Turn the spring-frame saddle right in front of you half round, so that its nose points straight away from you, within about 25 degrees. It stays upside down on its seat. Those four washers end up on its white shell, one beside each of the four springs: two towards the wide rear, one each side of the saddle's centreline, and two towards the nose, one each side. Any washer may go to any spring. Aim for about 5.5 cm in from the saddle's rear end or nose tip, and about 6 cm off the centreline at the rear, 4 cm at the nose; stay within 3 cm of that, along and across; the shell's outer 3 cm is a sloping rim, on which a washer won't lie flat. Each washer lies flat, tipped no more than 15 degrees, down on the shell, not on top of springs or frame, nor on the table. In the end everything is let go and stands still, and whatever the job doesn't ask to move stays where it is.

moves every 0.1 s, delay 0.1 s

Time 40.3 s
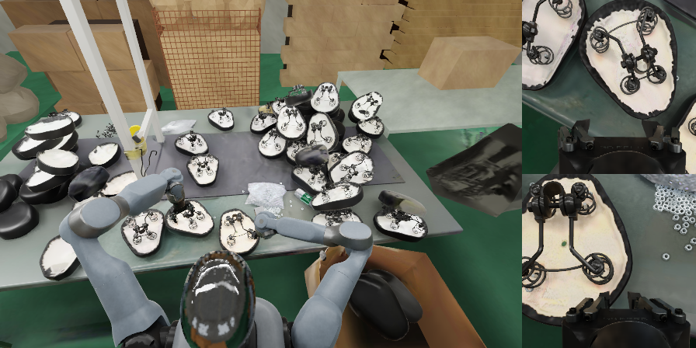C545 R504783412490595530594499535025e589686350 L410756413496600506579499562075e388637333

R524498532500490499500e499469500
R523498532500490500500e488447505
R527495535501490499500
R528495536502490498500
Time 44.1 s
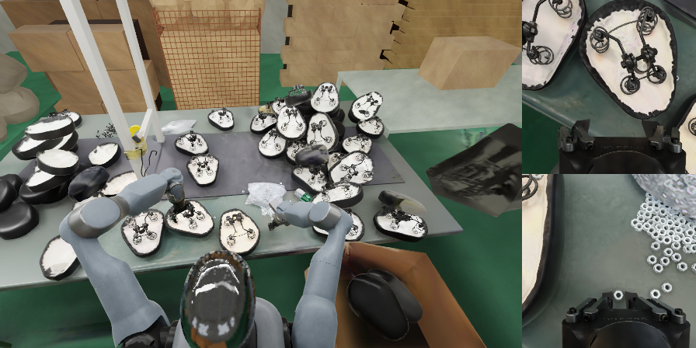C545 R521805438481595525578499563015e566670361 L410756413496600506579499562075e388637333

R500500499500500500489
R500500499500500500489
R500500499500500500489
R501482499
R501463498
R498451500
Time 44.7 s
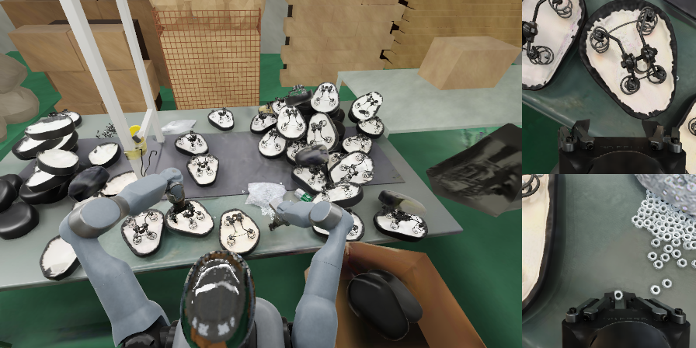C545 R522802436482595524578499563012e567668360 L410756413496600506579499562075e388637333

R496451498
R489466487500502500490
R482478481501504500490e495473492
R476490471500503501490e490478495
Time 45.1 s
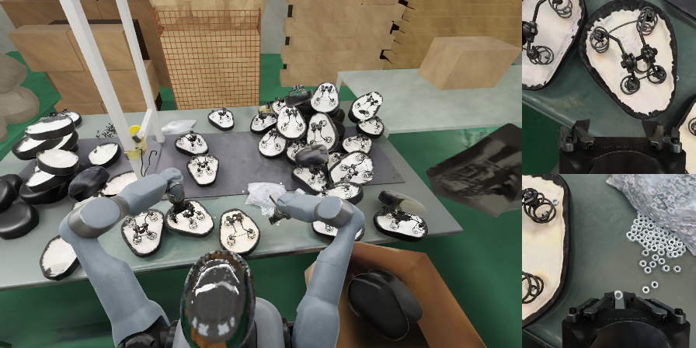C545 R520787434483595526580498560012e570656356 L410756413496600506579499562075e388637333

R478494471500503500490
R479497471500503500490
R476497471500503501490
R476496471500503501490
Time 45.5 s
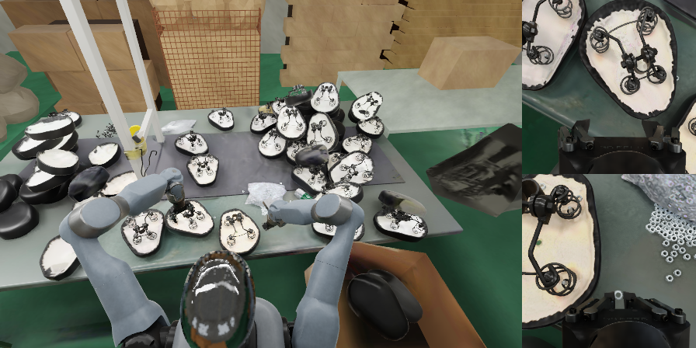C545 R513786423484595527583498555012e567650354 L410756413496600506579499562075e388637333

R476495472500503501490e491489498
R475495472500503501490e490491499
R476496472500503500490
R474499479500502500490
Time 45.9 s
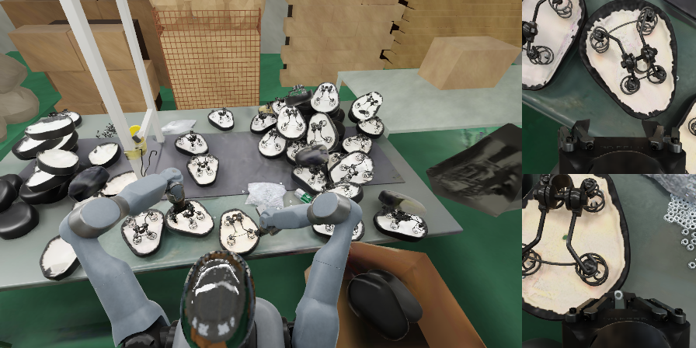C545 R504785413486595528587498550012e564648354 L410756413496600506579499562075e388637333

R473500487
R479500493500501501490e501513506
R486505498e508519506
R491508502
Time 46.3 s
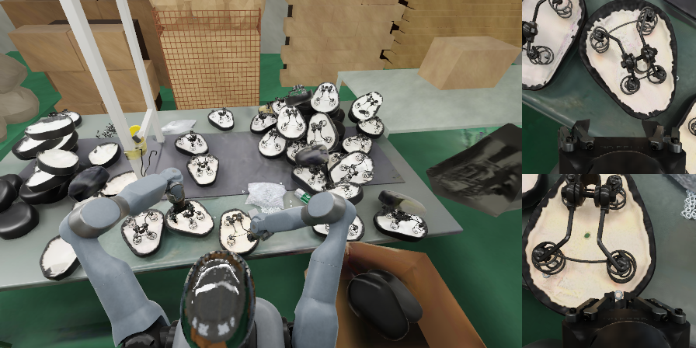C545 R496786408487595528587498548012e561649356 L410756413496600506579499562075e388637333

R493508506
R493505507
R494502505e504512503
R495502505e507513503
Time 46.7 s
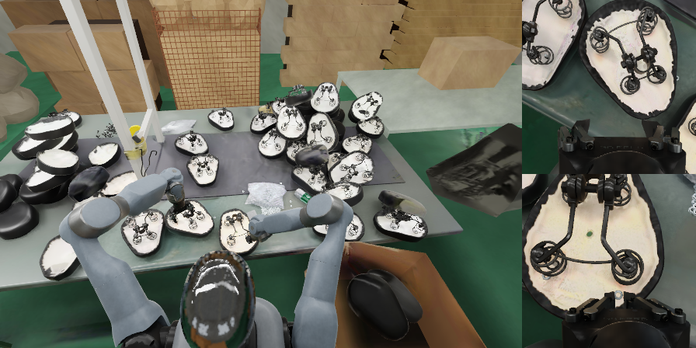C545 R494790408486595527588499548012e561654358 L410756413496600506579499562075e388637333

R497503505
R497504505
R497503506
R496501505
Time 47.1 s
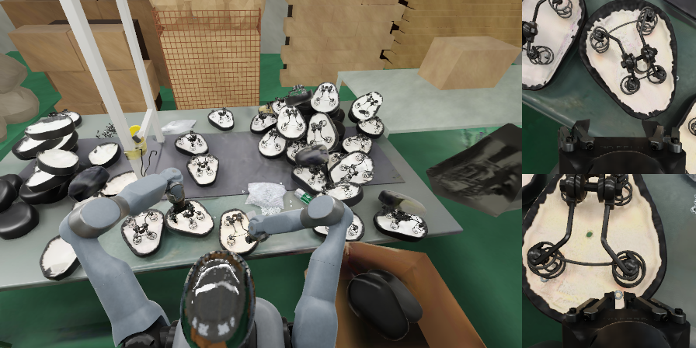C545 R494792409486595527588499548012e563658359 L410756413496600506579499562075e388637333

R497498504e503504501
R497498504e503504500
R497498503
R498498503
